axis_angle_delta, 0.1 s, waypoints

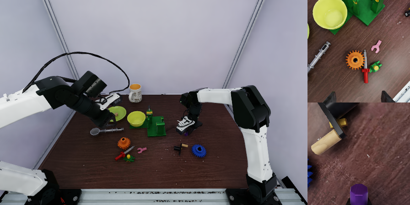R 316 -200 41, -20 10 -97, 79 61 -10, 16. L 219 182 244, 33 -35 -88, -69 -72 2, 51. Camera -171 6 665, 77 -1 -63, 0 -100 1

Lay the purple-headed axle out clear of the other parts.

right position: 1.8 0.9 -1.7; rotation: 0.71 -0.17 0.68 10.6; gripper: 0.0
left position: 0.0 0.1 0.0; rotation: 0.47 -0.41 0.79 0.7; gripper: 5.0
